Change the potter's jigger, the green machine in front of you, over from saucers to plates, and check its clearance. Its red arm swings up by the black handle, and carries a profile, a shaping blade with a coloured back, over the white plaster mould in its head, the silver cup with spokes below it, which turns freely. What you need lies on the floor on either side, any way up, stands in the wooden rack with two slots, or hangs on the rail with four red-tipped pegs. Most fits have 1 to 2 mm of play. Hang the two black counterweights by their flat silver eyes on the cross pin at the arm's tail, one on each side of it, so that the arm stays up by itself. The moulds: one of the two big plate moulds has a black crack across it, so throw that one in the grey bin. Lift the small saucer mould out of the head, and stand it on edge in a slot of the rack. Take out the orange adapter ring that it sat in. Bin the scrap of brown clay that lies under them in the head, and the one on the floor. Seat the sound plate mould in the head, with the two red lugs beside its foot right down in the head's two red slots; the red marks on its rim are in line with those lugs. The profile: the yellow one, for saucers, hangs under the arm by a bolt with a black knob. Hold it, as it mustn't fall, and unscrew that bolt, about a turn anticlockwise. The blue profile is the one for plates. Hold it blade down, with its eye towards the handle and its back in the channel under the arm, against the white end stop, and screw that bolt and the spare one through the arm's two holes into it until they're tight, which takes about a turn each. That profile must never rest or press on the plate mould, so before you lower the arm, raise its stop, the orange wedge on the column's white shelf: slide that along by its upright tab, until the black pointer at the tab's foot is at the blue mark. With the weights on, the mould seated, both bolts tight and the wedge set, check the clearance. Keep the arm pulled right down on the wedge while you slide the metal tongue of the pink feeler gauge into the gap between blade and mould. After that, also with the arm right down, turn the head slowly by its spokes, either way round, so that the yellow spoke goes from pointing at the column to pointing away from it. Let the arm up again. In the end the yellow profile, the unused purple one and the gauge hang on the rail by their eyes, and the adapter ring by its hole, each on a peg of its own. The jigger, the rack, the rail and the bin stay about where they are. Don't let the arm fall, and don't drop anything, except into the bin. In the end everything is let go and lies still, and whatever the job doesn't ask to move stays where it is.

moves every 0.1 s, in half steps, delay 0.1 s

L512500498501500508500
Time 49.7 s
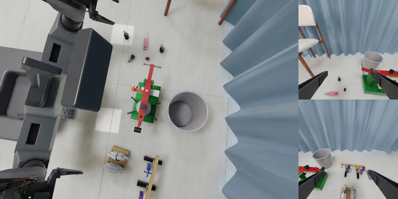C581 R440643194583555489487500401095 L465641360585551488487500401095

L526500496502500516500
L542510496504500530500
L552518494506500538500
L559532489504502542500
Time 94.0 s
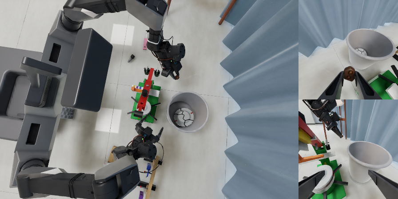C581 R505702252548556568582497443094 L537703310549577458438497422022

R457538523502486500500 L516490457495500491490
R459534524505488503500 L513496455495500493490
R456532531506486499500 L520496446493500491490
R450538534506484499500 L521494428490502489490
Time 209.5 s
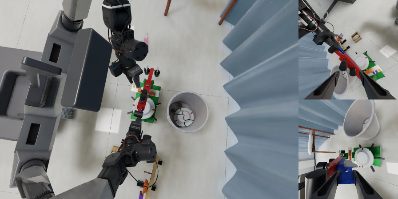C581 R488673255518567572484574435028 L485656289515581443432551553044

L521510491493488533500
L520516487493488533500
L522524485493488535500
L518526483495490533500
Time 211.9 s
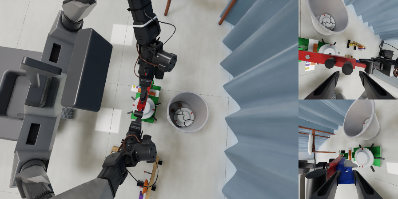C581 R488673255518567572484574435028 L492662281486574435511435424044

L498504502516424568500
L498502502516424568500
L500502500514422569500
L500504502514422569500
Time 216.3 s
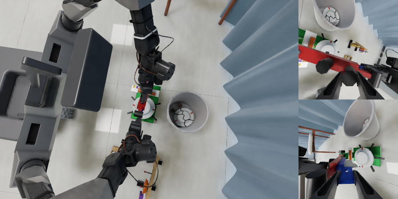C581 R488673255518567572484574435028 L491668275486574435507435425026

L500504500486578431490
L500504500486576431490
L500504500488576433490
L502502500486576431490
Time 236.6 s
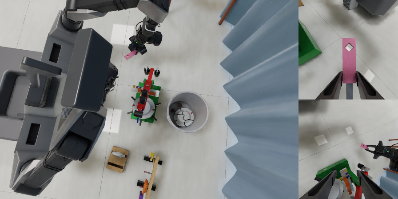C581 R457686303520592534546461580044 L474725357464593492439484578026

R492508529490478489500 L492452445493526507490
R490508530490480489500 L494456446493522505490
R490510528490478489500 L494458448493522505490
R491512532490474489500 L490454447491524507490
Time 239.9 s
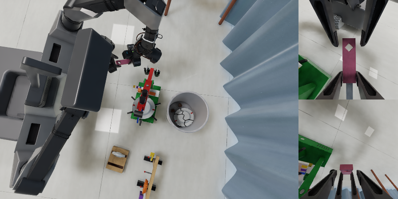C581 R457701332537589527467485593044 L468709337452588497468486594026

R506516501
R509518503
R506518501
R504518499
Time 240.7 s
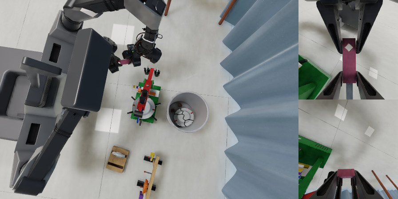C581 R459704333537589527468485593028 L468709337452588497468486594026

R502504498500500502475
R501504496500500502475
R502504498500502502475
R504504497
R502504498
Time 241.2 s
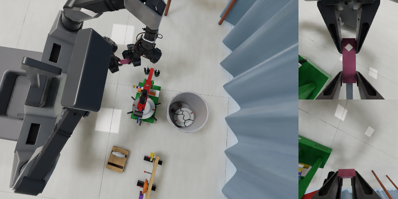C581 R459704333537589527467485593026 L468709337452588497468486594026

R501504496
R499504496
hold
L500500500500500500516
L500500500500500500516
L500500500500500500513
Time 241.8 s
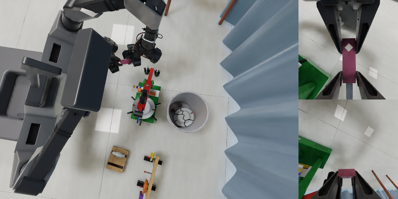C581 R460705333536589527468485594026 L469709337453588497468486594033

R497496505
R495494505
R493496505
R497494505
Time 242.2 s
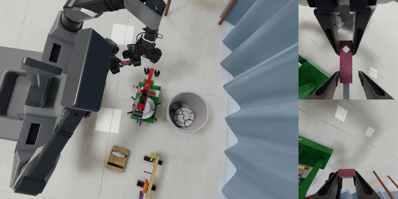C581 R460706332536590526468485594026 L469709337453588497468486594041

R499496504
hold
L512476502
L525454504
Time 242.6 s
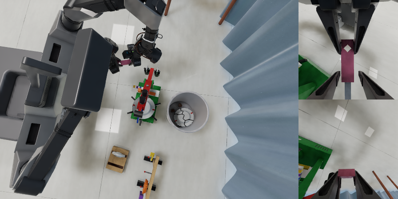C581 R459705333536589527468485594026 L468708337452588497468485594041

L539438492497494496516
L542434482497488494516
L539434476497486494508
R499476482499506496490 L543422461495476493500
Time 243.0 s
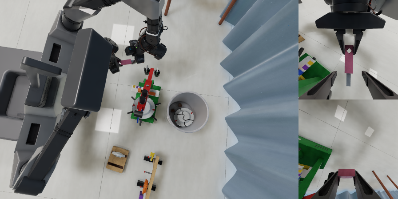C581 R459705333536589527468485594026 L474697336452587495464486592056

R499452466497514492490 L546410444493468491500
R497422442494524489490 L549404434490466489500
R504400431496532486490 L548406430488466490500
R505414437498528488490 L538424433489470492500
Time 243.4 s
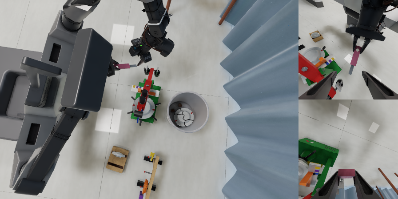C581 R457696322545588515483492598026 L483678324459589479440491580056

R506436446498524488490 L529438439491476493500
R502456449494522489490 L520446444491478497500
R499474468495512495490 L513466464493486497500
R498486472497512494490 L512470460491486497500
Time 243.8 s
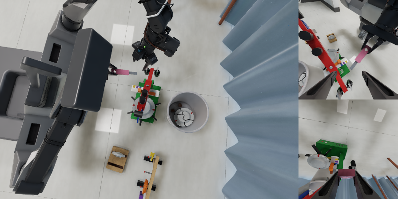C581 R457688314552585506496495600026 L487669315465589470429496571056

R500494462497520490490 L514466443492478499500
R497500454494522489490 L516460431490476498500
R498500472495512493490 L512474456491486497500
R498514472495512493490 L505480455492488499500
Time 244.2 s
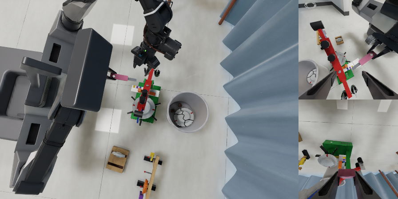C581 R457687307557582497509498600026 L488663305469587461420499561056

R498528462496520488490 L505480439494478503500
R495542454492522489490 L504476422490478501500
R495560452490522489490 L502480423490480501500
R495568454490520489490 L499486423490480501500
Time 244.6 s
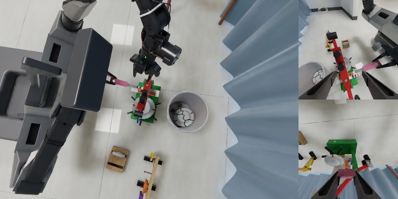C581 R456691301563577487523498597026 L490658293475584453412501548056

R493574453490520489490 L496488422490480503500
R495552466493512493490 L494494448494488503500
R496552472493510493490 L495496452494488503500
R500552476495514491490 L496496448494484503500
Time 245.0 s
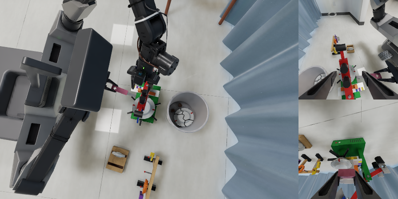C581 R456702294566572477534499594026 L489655281480581445407501536056

R500552476495514493490 L494496446494488503500
R499550478495510495490 L495498456494490503500
R500534484497508494490 L497500466496492501500
R500528486497508496490 L498502474498494502500
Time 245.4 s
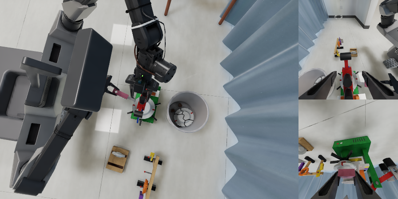C581 R456710291567568471541499591026 L489654273484579441404501528056

R500524488497506496490 L496502476498494502500
R502522490497504496490 L499504478498494502500
R502520490497504496490 L497502480
R500520488496504499490 L499504482498496502500
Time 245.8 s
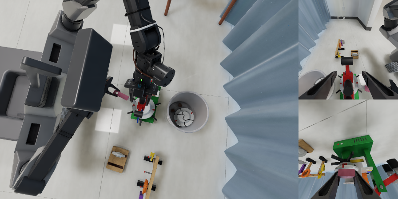C581 R456714290568566468544498590026 L488654268485578439403500525056

R500520488496504499490 L499502482498494502500
R502518490 L497502482498494502500
R503512491 L498502488
R503506491 L499504494
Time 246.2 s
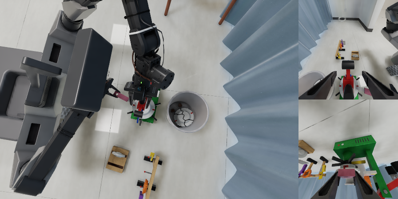C581 R456716289568565466545499589026 L488653266486577438402500522056

R501502494 L499504496
R501502494 L499504496
R503502493 L500504498
R501502494 L500504498
R501502494 L500504498
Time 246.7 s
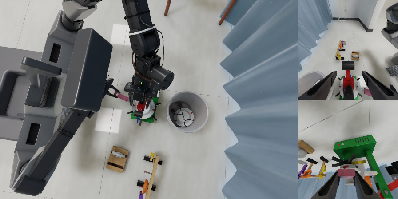C581 R456717289568565466545499589026 L488653266486577437402500522056

hold
hold
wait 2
L500512486
L498522474
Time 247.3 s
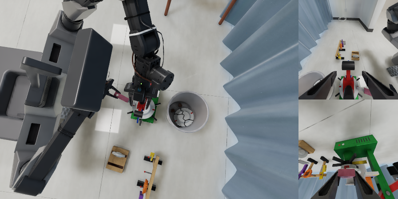C581 R456717288568565466546499589026 L489654265486577437402500521056

L496528472498502500500
L495526479
L496520484
L496516488
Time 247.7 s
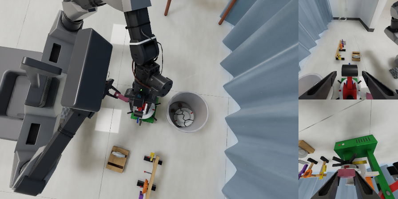C581 R456717288568565466546499589026 L488659261486576437402500521056

L496512488
L498512488
L499508490
L497508492
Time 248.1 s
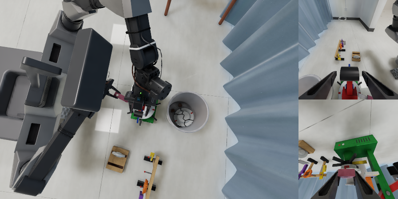C581 R456717288568565466546499589026 L488661259486576437402500521056

L497508492
L499506494500500500460
L497504496500500500460
L500500498500500500460
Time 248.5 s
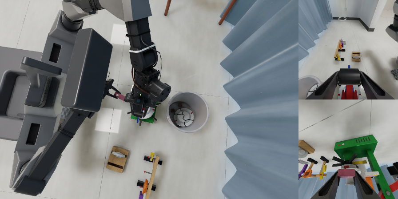C581 R456717288568565466546499589026 L487662258486576437402500521039

L500498500500500500465
L500500500500500500465
L500500500500500500465
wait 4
L496518484
L493536467
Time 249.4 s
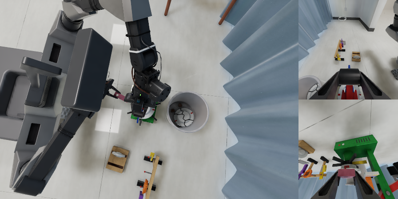C581 R456717288568565466546499589026 L487663257486576437402500521036

L491556457
L489566455
L490562459
L493566465
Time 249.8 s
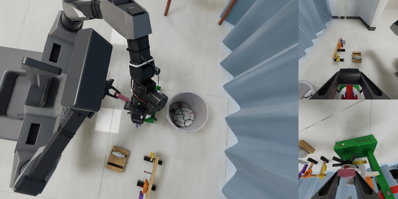C581 R456717288568565466546499589026 L485674249486576437402500521036

L495570468
L496572470
L496574474
L497570478
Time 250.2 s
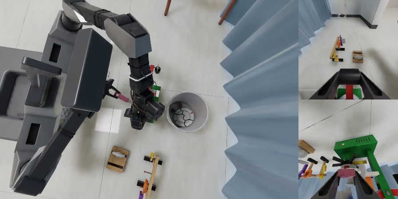C581 R456717288568565466546499589026 L484685244486577437402500521036

L497560482
L499540490
L499532494
L499530494
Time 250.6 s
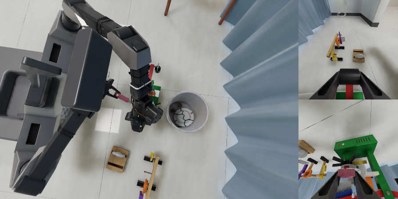C581 R456717288568565466546499589026 L484695241486577438402500521036

L499530494
L499524496
L500518498
L500516498
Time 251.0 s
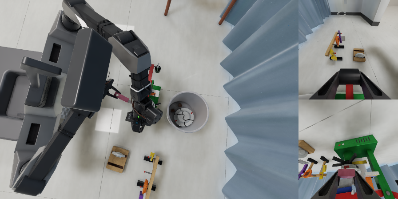C581 R456717288568565466546499589026 L484700241486577437402500521036

L502516498
L502516498
L500516498
L500512498
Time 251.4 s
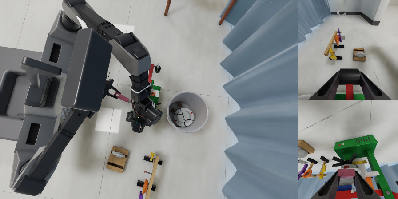C581 R456717288568565466546499589026 L484702240486577438402500521036

L500508498
L500508498
L500508498
L500508498
L500508498
L500508498
L500508498
L500508498
L500508498
L500508498
L500508498
L500508498
L500508498
R511506494497502496490 L500508498
R524514486 L500508498
R523518480 L500508498
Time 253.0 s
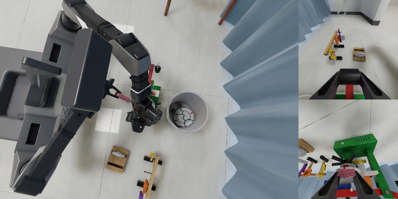C581 R458717288569564465546500589026 L484702240486577438402500521036

R517520481 L500508498
R516514487 L500508498
R517512489 L500508498
R519506489 L500508498
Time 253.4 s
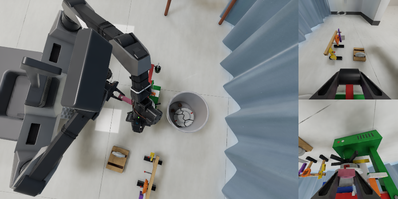C581 R462719285569563464547500588026 L484702240486577438402500521036

R521502489 L500508498
R521500489 L500508498
R523502488 L500508498
R521502491 L500508498
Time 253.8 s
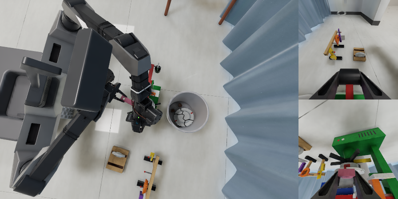C581 R465720283569563464546501589026 L484702240486577438402500521036

R519502491 L500508498
R515500494 L500508498
R515500494502500498490 L500508498
R515500494 L500508498
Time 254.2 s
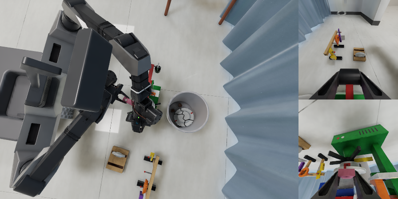C581 R468720282569563464546500589026 L484702240486577438402500521036

R513502492 L500508498
R507502495 L500508498
L500508498
L500508498
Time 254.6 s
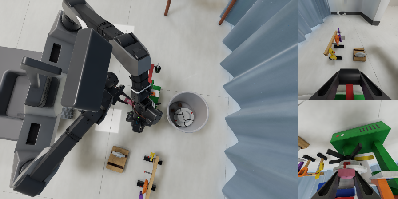C581 R470720280569562463547500588026 L484702240486577438402500521036

L500508498
L500508498
L500508498
L500508498
L502508498
L500508498
L500508498
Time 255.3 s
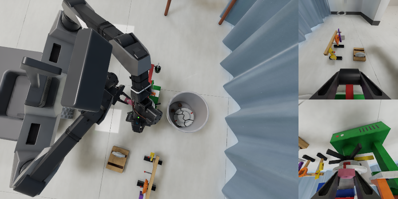C581 R470720281569562464547499588026 L484702240486577438402500521036

L502508498
L500508498
L500508498
R483498511 L500508498
R465498520 L500508498
R455498525 L502508498
R452496530 L500508498
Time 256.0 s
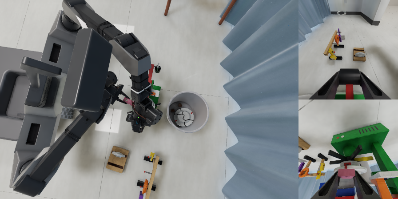C581 R467720282569563464547499588026 L484702240486577438402500521036

R450492528 L500508498
R444486531 L500508498
R463478508506506497490 L500508498
R483472482513512494490 L500508498
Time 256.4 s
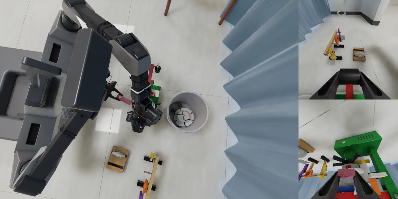C581 R458719286569563464548498587026 L484702240486577438402500521036

R505470453517522491490 L500508498
R514472433521528491490 L500508498
R515482451512518496490 L500508498
R512486448511518494490 L500508498
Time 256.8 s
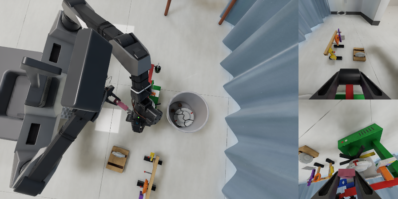C581 R457715276566564461561484578026 L484702240486577438402500521036

R507488438517524493490 L500508498
R505490443512520496490 L500508498
R507490442510518497490 L500508498
R504492435515524494490 L500508498
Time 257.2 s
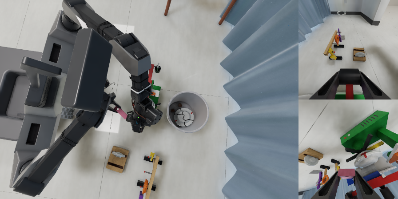C581 R457713266563566459570474566026 L484702240486577438402500521036

R503494437511520494490 L500508498
R505496437510520497490 L500508498
R502498431516526496490 L500508498
R503498437512522496490 L500508498
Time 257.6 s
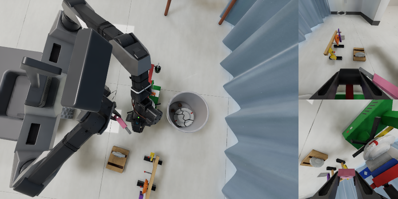C581 R457713254559568457578467554026 L484702240486577438402500521036

R502496435510522497490 L500508498
R499498429514526496490 L500508498
R501498439512522496490 L500508498
R501498437512524496490 L502508498
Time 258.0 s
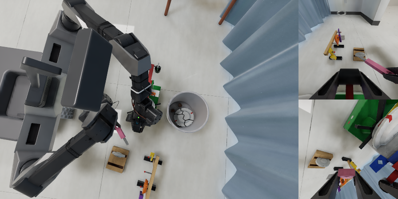C581 R457714242553571454584461537026 L484702240486577438402500521036

R499500429516530496490 L500508498
R500500443510522497490 L500508498
R502498443510524497490 L500508498
R499502439516528496490 L500508498
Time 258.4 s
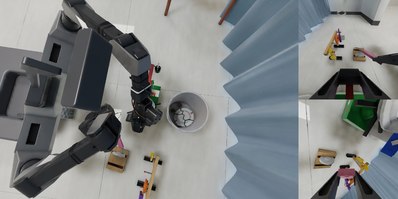C581 R457714231547575453588457519026 L484702240486577438402500521036

R502498449508520497490 L500508498
R501498455507520495490 L500508498
R500500462511522494490 L500508498
R500500458508520497490 L500508498
